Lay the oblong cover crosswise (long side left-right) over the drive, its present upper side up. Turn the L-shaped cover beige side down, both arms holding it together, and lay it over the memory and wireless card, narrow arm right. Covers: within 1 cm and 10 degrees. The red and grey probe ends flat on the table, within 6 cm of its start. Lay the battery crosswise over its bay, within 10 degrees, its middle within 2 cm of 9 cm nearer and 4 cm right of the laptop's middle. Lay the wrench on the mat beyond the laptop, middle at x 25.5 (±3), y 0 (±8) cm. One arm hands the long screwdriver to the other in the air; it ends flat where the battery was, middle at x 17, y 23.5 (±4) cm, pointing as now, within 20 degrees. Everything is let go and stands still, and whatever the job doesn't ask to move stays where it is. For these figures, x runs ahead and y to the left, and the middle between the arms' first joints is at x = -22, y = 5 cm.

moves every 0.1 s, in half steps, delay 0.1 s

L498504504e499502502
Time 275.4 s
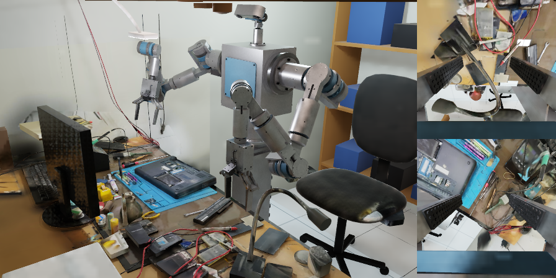C520 R423647695481597483407487535092e435622753 L525657516499600500442500581092e571627527

R500498496 L486516520500496500500e499508508
R500498496 L477528536499492497500e496512514
L470542552497490497500e494516519
L465552568497486497500e496520524
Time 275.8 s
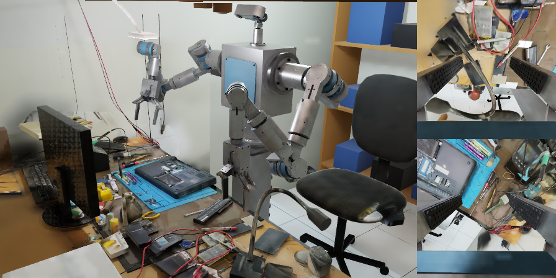C520 R423647695481597483407487535092e435622753 L522661520501600497438503578092e570628528

L464560585499486497500e494524528
L465564601498486499500e493526534
L469566613497486501500e494528537
L475566623501486503500e495528540
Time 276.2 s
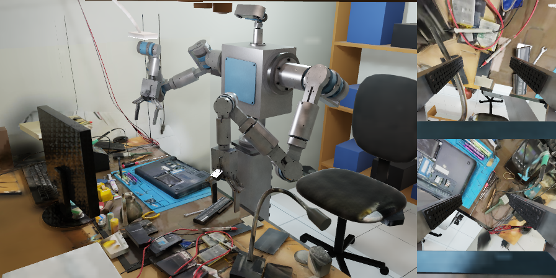C520 R423647695481597483407487535092e435622753 L515673537503600494428507569092e569633534

L483564630504486502500e497526540
L491558632504488502500e494524541
L497550628505490504500e497524540
L502542617507490503500e501520536
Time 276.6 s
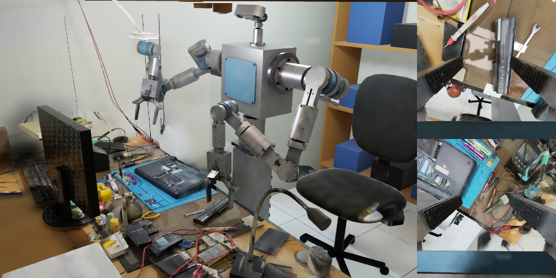C520 R423647695481597483407487535092e435622753 L512686563502600494421505561092e568638541

L507534602508494501500e499516530
L508524578505496502500e501512522
L505514548e502508516
L501506522e500504509
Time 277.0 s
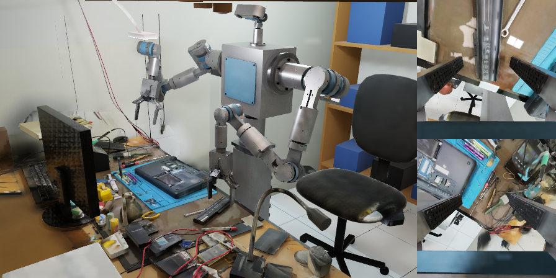C520 R423647695481597483407487535092e435622753 L514692581500600497418502557092e568641546

L499502513
L498502510
L499502508
L499500508
L499502508
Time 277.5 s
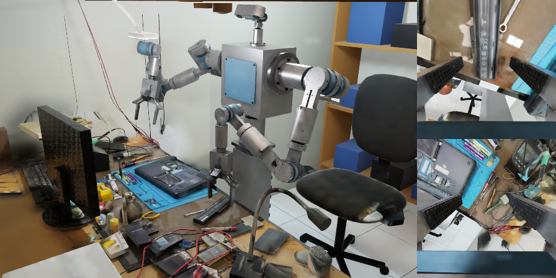C520 R423647695481597483407487535092e435622753 L514693582500600497418502557092e568641547

L498502505
hold
hold
hold
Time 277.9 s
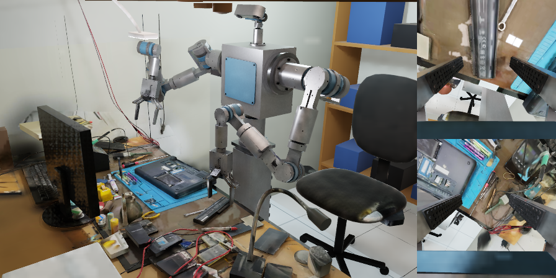C520 R423647695481597483407487535092e435622753 L513693583500600498418501557092e568641548

hold
L502500501502500501474
L504502500502500501474
L504504500500500500484e513518530
L504504500500502500500e515524540
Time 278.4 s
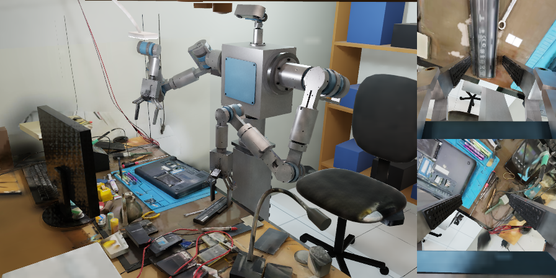C520 R423647695481597483407487535092e435622753 L513693584500600499418500557066e568642548

L504502502
L502500501503500499460
L500500500502500501460
L500500500500500500460e503504508
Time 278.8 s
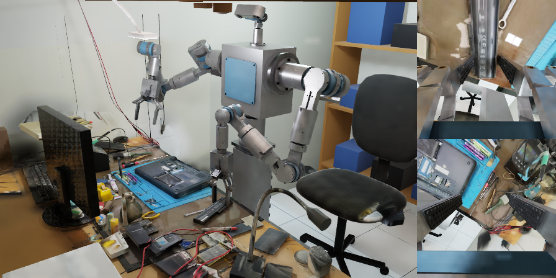C520 R423647695481597483407487535092e435622753 L514693584500600500418500557050e570644552

L500500500500500500460e502504510
L500500500500500500460
L500500500500500500460
L500500500
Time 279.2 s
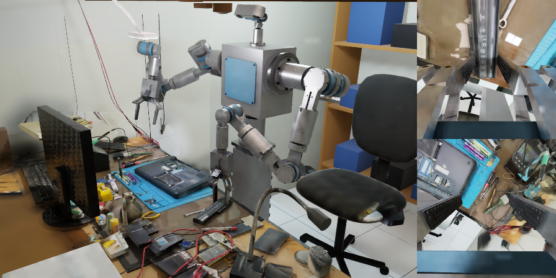C520 R423647695481597483407487535092e435622753 L514693584499600500418500558046e570644553

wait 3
L500478500
L500456500
L484454510500516500490
L470458522500532500490e451480522
L480474515500520500490e471490520
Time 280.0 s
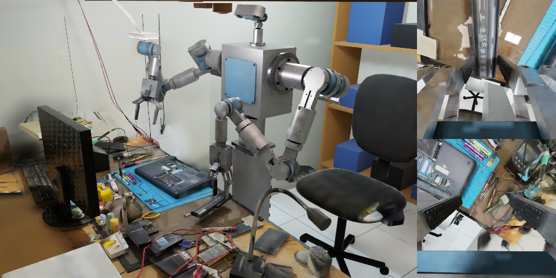C520 R423647695481597483407487535092e435622753 L512686585500600499424500564046e565643555

L494494504
hold
hold
hold
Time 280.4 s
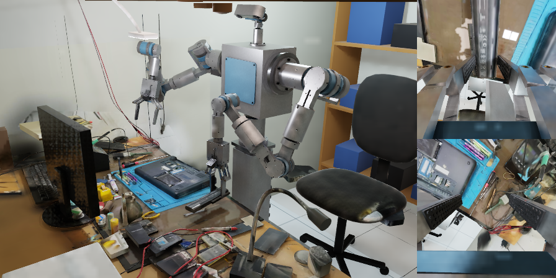C520 R423647695481597483407487535092e435622753 L511684587500600500427500569046e561641557

hold
L500498500e500500500
L496498505500508500490e497498501
L488498508500518500490e491494500
L484496510502526501490e487492501
L481494513502534501490e484490502
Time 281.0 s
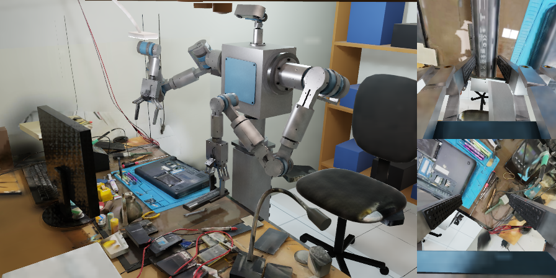C520 R423647695481597483407487535092e435622753 L509683587501600500434501575046e560640557

L477494516499538502490e477486503
L474492519499544502490e474484504
L471492520500548500490e472480505
L469490521500550500490e469478506
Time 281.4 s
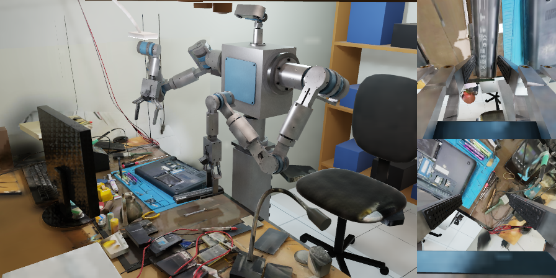C520 R423647695481597483407487535092e435622753 L504682591500600500462500592046e555637558

L469488521500554500490e469478506
L470488524500554500490e469476506
L470490524500554500490e471476506
L470488522499556502490e471476506
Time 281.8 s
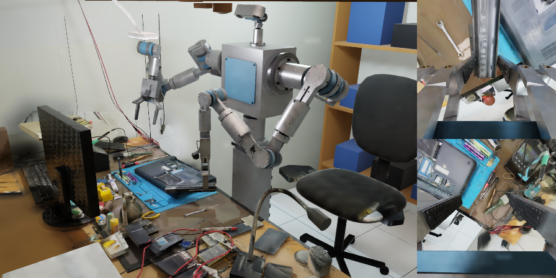C520 R423647695481597483407487535092e435622753 L497680595501600500503500600046e549632559

L473488521499554502490e473474505
L473488521500550500490e473474507
L476488520500548500490e474474508
L478488519500544500490e477476507
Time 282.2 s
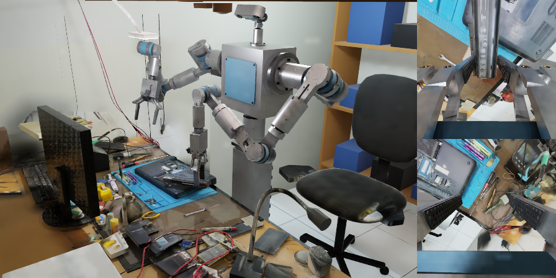C520 R423647695481597483407487535092e435622753 L491678600500600499543501590046e543627560

L482490516500538500490e480478506
L483492512500532500490e484482506
L487494509500526500490e486486507
L492494507500518500490e489488504
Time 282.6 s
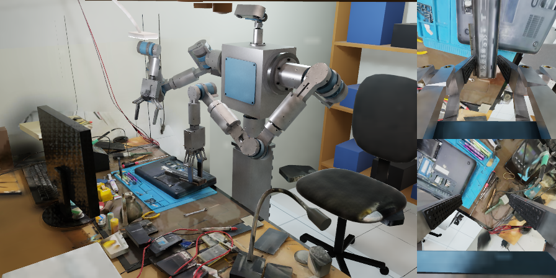C520 R423647695481597483407487535092e435622753 L488676602501600499567500575046e539623561

L496496505500510500490e492492503
Le497496503
hold
hold
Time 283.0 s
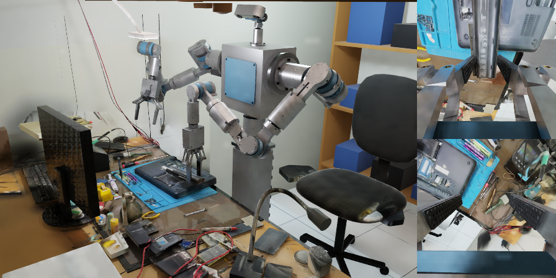C520 R423647695481597483407487535092e435623752 L487675603501600499571500570046e538622562

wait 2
R505504485499494497500e501504492
R518516447499480493500e501512470
R537530398497462488500e503520440
R557540359494448484500e508526414
R580548334494438484500e515526395
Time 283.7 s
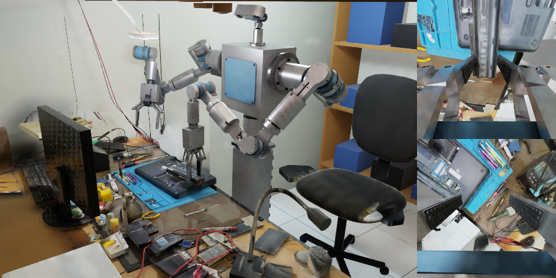C520 R429651680491597479401494515092e435625743 L487675603501600499572500570046e538622562

R602554322495430487500e522522383
R615556328495428491500e530516380
R622560342498430495500e537510385
R618554365498438499500e539504395
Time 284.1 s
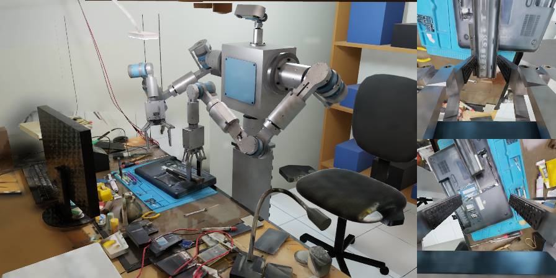C520 R450663643512596477407503462092e440630720 L487675603501600499572500570046e538622562

R603548393497448501500e537500414
R581538423497460503500e531498437
R550522457498476504500e519498463
R518508484499490502500e507498484
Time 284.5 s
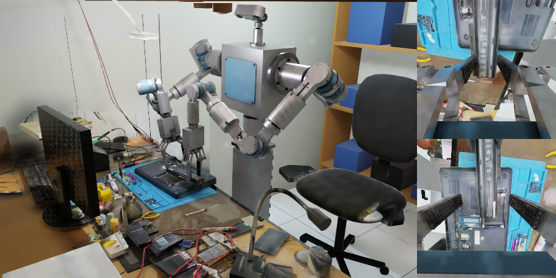C520 R470673623519596481426501432092e447630704 L487675603501600499572500570046e538622562

R503500497
hold
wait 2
R501508494500502500500e503500497
R503520484e507504494
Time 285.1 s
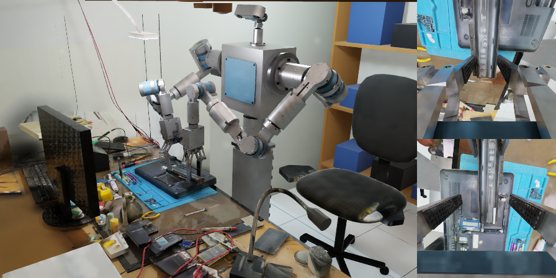C520 R471673621519596481428500430092e448630702 L487675603501600499572500570046e538622562

R504520482500502500500e508502493
R501508492e504502495
hold
hold
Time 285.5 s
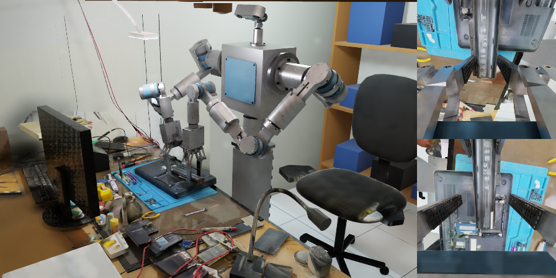C520 R471676619518596480427500431092e449630701 L487675603501600499572500570046e538622562

hold
hold
R500500500500500500460
R500500500500500500460
R500500500500500500460
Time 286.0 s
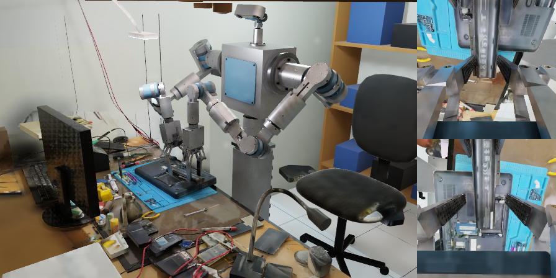C520 R471676619518596480427500431072e449630701 L487675603501600499572500570046e538622562

R500500500500500500460
R500500500500500500460
R500500500500500500460
R500500500500500500460
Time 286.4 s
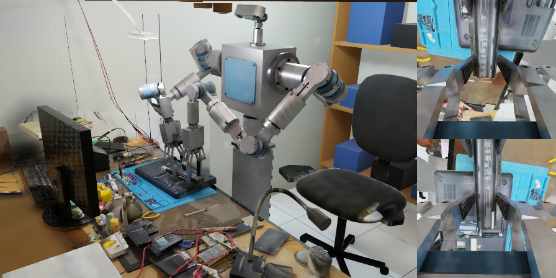C520 R471676619518596481427500431046e449630701 L487675603501600499571500570046e538622562

hold
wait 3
L500500500500500500521
L500500500500500500521
L500500500500500500519
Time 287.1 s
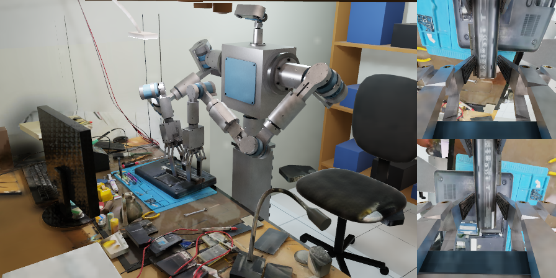C520 R471676619518596481427500431046e449630701 L487675603501600499572500569054e538622562

L500500500500498500506
L500474500
L500448500
L500456491500500500463
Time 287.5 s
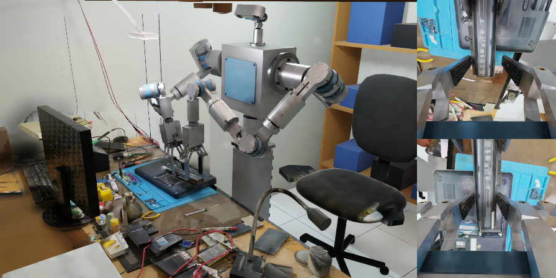C520 R471676619518596481427500432046e449630701 L486672604500600500572500570065e537621562

L500472480500500500463
L499486487500500500475
L500498496500500500494
hold
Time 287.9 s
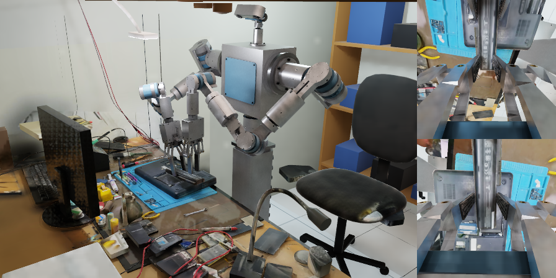C520 R471676619518596481427500431046e449631702 L486666602500600500572500570027e535618562

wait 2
R500502509501500498490e500504509
R499504537498502495490e501520536
R496508573494504493490e504538574
R492514604496506494490e509546605
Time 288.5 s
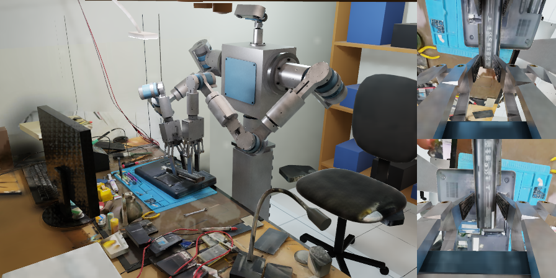C520 R471677624520595478427500432046e450633707 L486666602500600500572500570027e535618562

R490518629498506495490e515544623
R491518645498506499490e521538637
R495518651503504503490e526526637
R498516640506502507490e525512619
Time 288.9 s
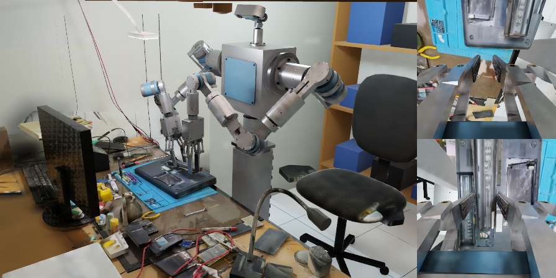C520 R470680652522595476424501435046e453642732 L486666602500600500572500570027e535618562

R502512613506502507490e522504596
R503508572505500504490e515500559
R501504527e505500522
R500502504
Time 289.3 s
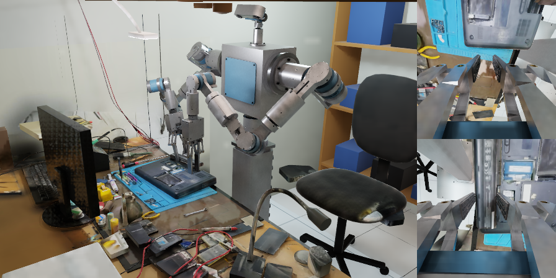C520 R470682672518596479424500435046e457643750 L486666602500600500572500570027e535618562

R499500502
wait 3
R499502497
R499504497
R501504498
R501504498
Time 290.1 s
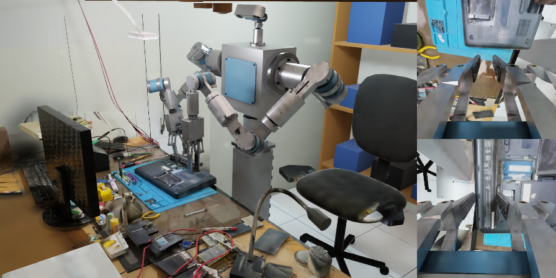C520 R470682672518596479424500435046e457643751 L486666602500600500572500570027e535618562

hold
R501502498
R502502496
R500504496
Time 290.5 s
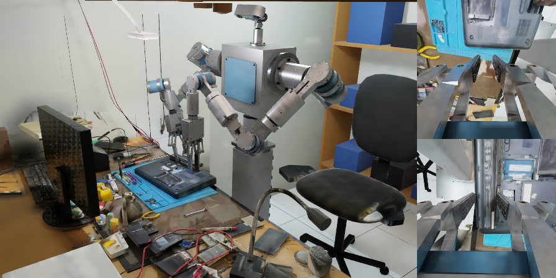C520 R470683672517596479424500435046e457643751 L486666602500600500572500570027e535618562

R499504497
hold
R501502498
R500504500
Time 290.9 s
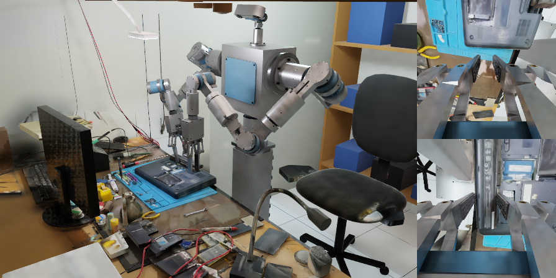C520 R470683671518596479424500435046e457643750 L486666602500600500572500570027e535618562

R500506500
R500506500
R500504500
R500500500
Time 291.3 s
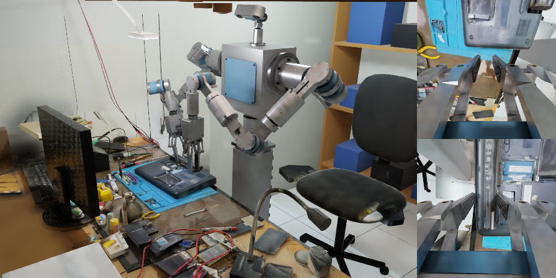C520 R470684671518596479424500435046e458643751 L486666602500600500572500570027e535618562

hold
hold
R499498502
R499496502
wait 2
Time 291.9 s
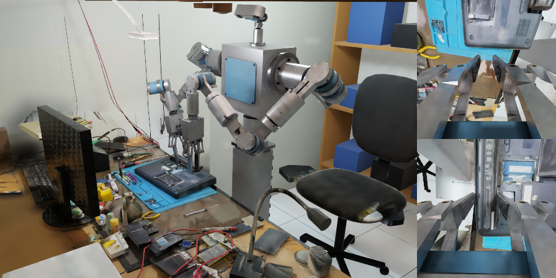C520 R470684671518596479424500435046e458643751 L486666602500600500572500570027e535618562

R500500500500500500519
R500500500500500500519
R502500501500500500517
R500500500500500500505
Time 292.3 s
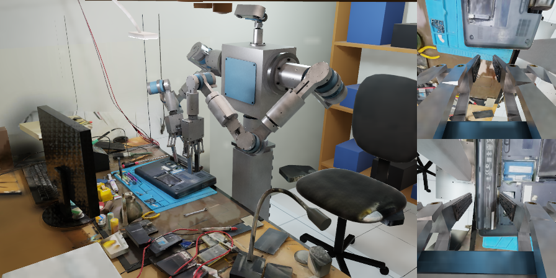C520 R470684671518596479424500435060e457643750 L486666602500600500572500570027e535618562

R500476500
R500452500
R490458502500500500462
R480472504500500500462
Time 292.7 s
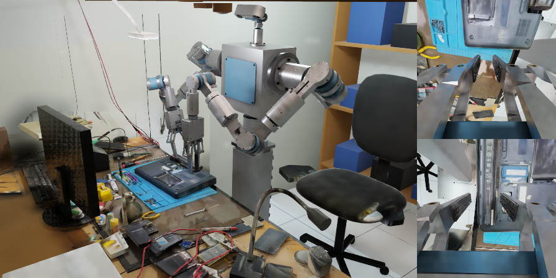C520 R470678671518596479424500435056e455642747 L486666602500600500572500570027e535618562

R488488503500500500474
R497498501500500500494
hold
hold
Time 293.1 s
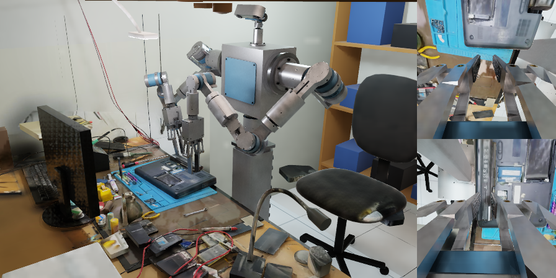C520 R468675671518596479424500435023e453641745 L486666602500600500572500570027e535618561

L499502497500496500500e500500500
L500508491499486502500e506506496
L497520481499474502500e514514489
L497530472501464503500e522522481
